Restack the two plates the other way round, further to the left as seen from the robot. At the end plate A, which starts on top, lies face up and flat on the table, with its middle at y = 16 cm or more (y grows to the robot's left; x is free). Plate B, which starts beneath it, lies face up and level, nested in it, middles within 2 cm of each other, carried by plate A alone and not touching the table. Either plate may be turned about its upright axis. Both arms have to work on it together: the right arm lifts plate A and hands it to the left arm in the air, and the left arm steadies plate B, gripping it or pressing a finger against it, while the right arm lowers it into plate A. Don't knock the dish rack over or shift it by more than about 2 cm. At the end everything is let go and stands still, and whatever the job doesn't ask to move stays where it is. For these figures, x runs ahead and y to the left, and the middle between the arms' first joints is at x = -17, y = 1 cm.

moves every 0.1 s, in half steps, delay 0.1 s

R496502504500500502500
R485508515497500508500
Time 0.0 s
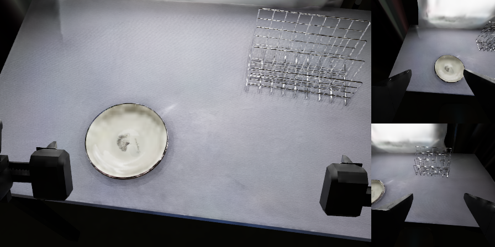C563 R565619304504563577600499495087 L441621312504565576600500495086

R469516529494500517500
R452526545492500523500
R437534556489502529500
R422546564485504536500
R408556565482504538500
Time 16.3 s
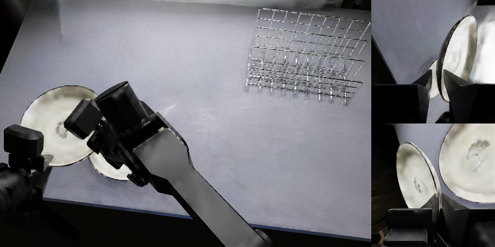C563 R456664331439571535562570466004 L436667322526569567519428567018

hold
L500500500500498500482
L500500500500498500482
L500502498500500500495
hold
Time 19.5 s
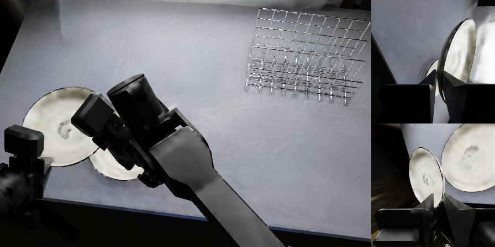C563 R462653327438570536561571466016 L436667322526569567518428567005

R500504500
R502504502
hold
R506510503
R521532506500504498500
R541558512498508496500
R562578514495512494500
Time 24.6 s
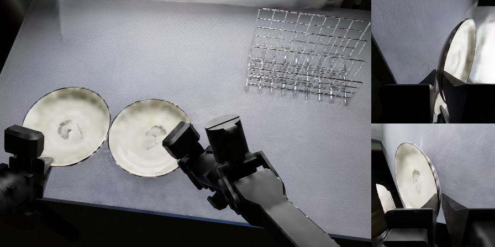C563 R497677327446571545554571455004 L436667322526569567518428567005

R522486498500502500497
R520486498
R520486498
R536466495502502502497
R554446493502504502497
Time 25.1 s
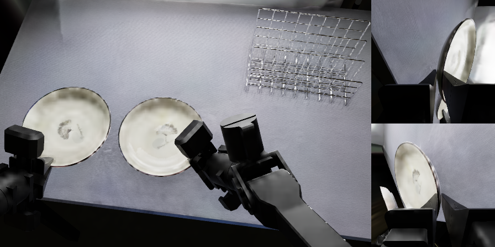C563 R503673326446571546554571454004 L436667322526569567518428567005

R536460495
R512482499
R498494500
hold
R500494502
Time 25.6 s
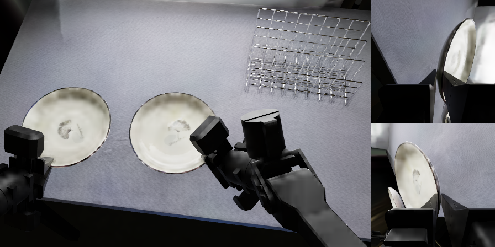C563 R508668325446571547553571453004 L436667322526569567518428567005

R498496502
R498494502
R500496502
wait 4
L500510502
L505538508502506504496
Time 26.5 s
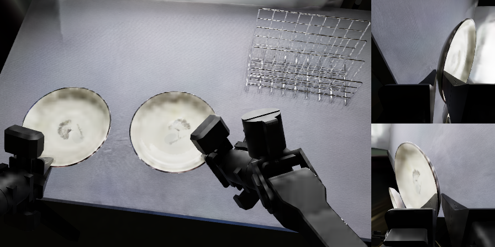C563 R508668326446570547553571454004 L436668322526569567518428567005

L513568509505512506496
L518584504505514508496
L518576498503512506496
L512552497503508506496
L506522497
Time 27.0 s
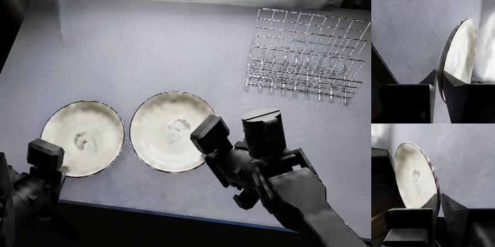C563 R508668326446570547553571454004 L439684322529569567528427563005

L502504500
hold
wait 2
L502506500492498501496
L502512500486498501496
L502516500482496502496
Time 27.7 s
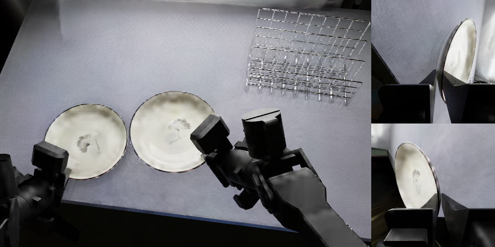C563 R508668326446570547553571454004 L439686322528572564529430566005

L502518498482496502496
L500512500490496501496
L502514498
L500512496
L500508498
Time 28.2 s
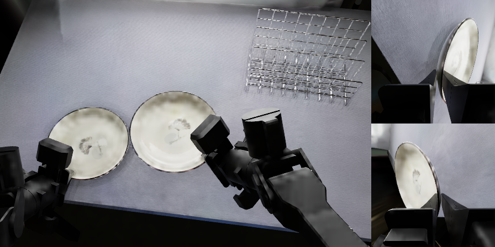C563 R508668326446570547553571454004 L440688322526576560528435571005

L500506496498500500514
L502506496498500500512
L502506496498500500511
L500504496498500500495
hold
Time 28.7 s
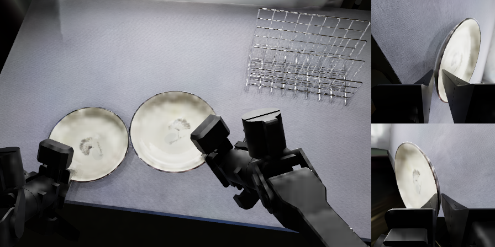C563 R508668326446570547553571454004 L440688322526576559528435571015

hold
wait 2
L494478482
L485454465
L487438471500500500505
L495434486498500502505
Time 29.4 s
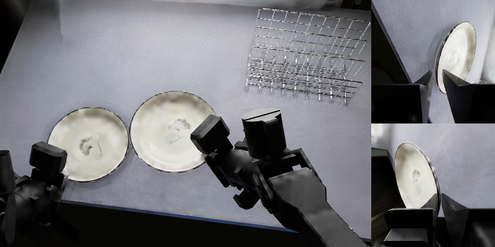C563 R508668326446570547553571454004 L437681317526577559528436572017

L497430494
L497430494
L498458496
L500484500
hold
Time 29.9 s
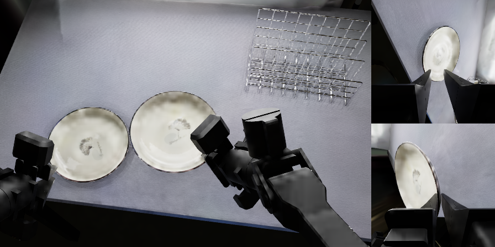C563 R508668326446570547553571454004 L437669316525577558528437572021

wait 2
R490500503
R463498514500496500497
R430500525498492498497
R396502528496488498497
R376506524496486498497
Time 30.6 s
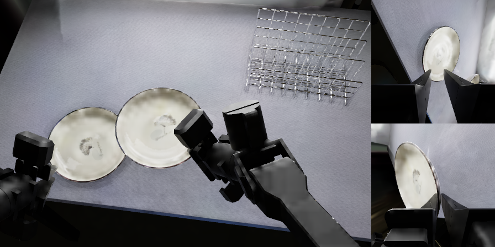C563 R495668330445571543556570456004 L437669316525577558528437572021

R365512517496484496497
R366516507496484496497
R377518496496486496497
R403516491498490498497
R441512492498494498497
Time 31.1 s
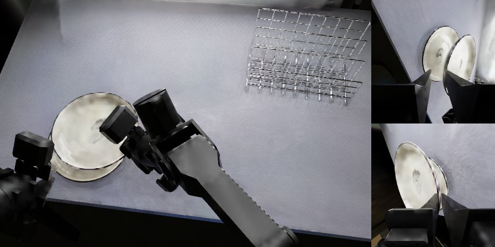C563 R464673330442574533563567461004 L437669316525577558528436572021

R478506496
hold
hold
hold
hold
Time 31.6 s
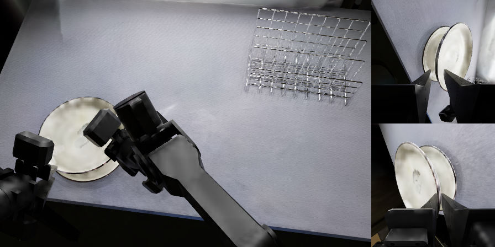C563 R462674330442575532564567462004 L437669316525577558528436572021

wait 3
L502504502496500498500
L502508504493500495500
L503508506493500495500
L502506504496500496500
L502506504
L503506506
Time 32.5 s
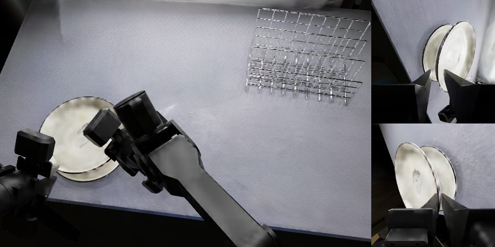C563 R462674330442575532564567462004 L438670317527579555527439574021

L503508506
L502508504
L503506506
L502508504
L502508504
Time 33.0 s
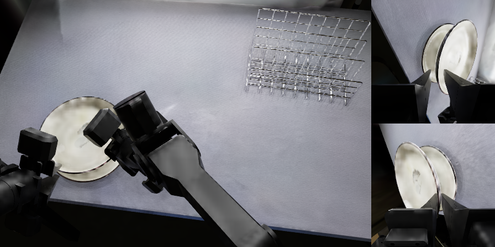C563 R462674330442575532564567462004 L438672319527579555527438574021

L502508504
L500506502
hold
L500502500500500498479
L500502500500500500479
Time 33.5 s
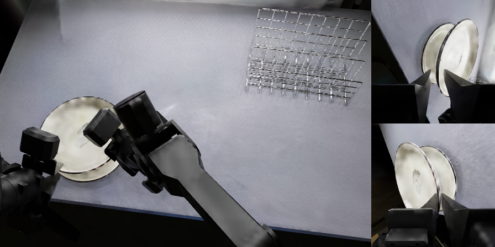C563 R462674330442575532564567462004 L439673319528579555527438574007

L502500500500500500493
hold
hold
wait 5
R500508502 L500508502
R500514502 L500514502
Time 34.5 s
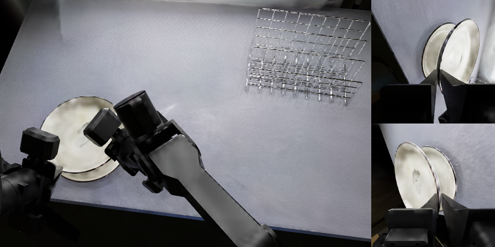C563 R462674330442575533564567461004 L439673319527579556527438574003

R500518502 L500520500
R502516500 L500516500
R500512500 L500514500
R500514500 L500512500
R500512502 L500512500
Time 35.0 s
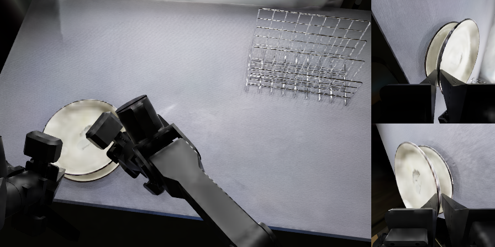C563 R462678330442575533564566461004 L439677319528578556527438574003

R502514500 L500512500
R502512500 L500512500
R500510500 L498510500
R500508500 L500508500
R500508500 L500508500
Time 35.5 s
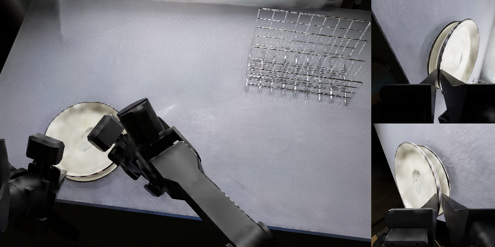C563 R462680330442575533564566461004 L439679319528578555527438574003

R500508500 L500508502
R500508500 L500510500
R500510500 L500510500
R500512500 L500512500
R500510500 L498510500
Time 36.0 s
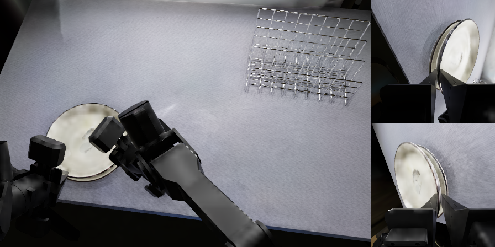C563 R462682330442575533564566461004 L439681319528578555527438574003

R500510500 L498508500
R500506502 L500506500
L500504500
hold
hold
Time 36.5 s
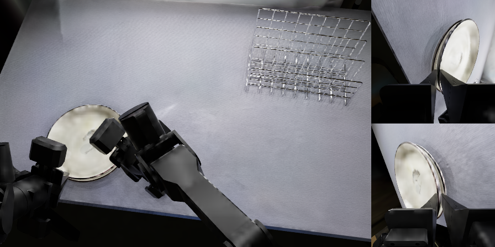C563 R462683331442575533564567462004 L439683320528578556527438574003

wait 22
R500498500500500500514 L500498502500500500514
R496494500500500500510 L500496504500500500508
R498496502500500500509 L500494504500500500507
R502500500500500500495 L500496502500500500494
R511484493 L495484488500500500506
R525472486 L490468477
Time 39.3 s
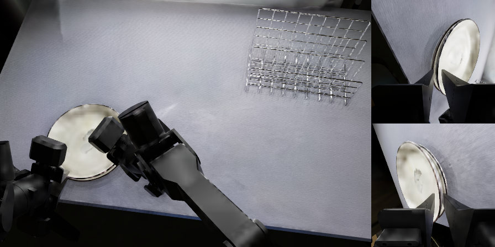C563 R462682330441574533563567462013 L439681319528579555526439574012

R538452476 L482450462
R546438473 L481438454
R549426471500500500539 L477426450500502500540
R551426469500500498539 L477420450500502500540
R530456479500500498526 L487448471502500500528
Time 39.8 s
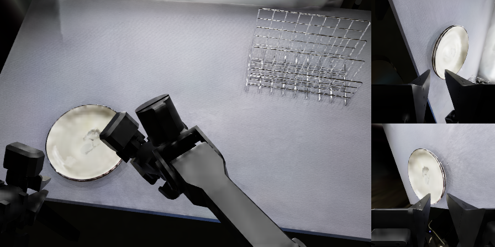C563 R473665325441573533563568462048 L433666308528579555526439575045

R511486493 L497480490502500500506
R500506498
R502504498
hold
hold
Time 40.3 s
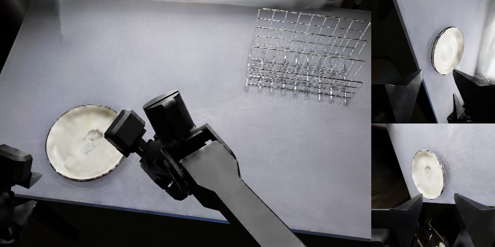C563 R474663324441573533563568462053 L433663307528579555526439575052

hold
hold
hold
hold
hold
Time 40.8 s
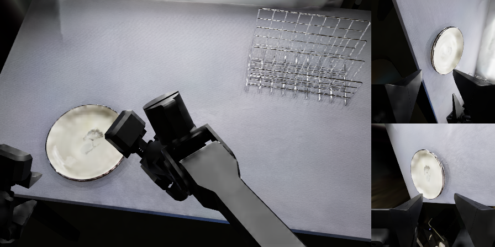C563 R474663324441574533563568462053 L433663307528578555526438574052

hold
hold
hold
hold
hold
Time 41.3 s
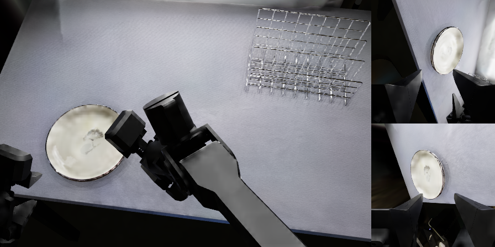C563 R474663324441574533563568462053 L433663307528578555526438574052

done
